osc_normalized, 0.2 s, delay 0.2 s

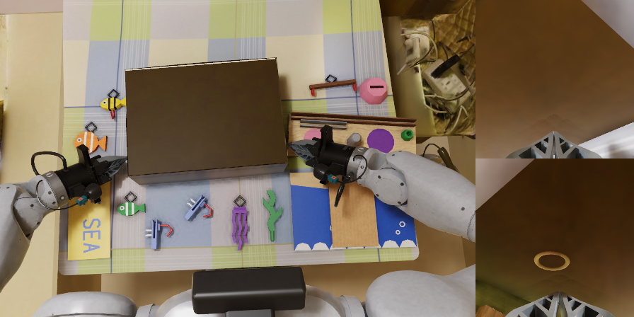R 351 -126 54, 43 78 -46, 68 5 73, 0. L 340 263 49, 49 -75 -45, -68 0 -73, 0. Camera 91 11 1116, 22 -1 -98, -5 -100 0

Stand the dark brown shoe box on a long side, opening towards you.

[-0.003, 0.020, -0.001, 0.000, 0.000, 0.000, 1.00, 0.003, -0.015, -0.004, 0.000, 0.000, 0.000, 1.00]
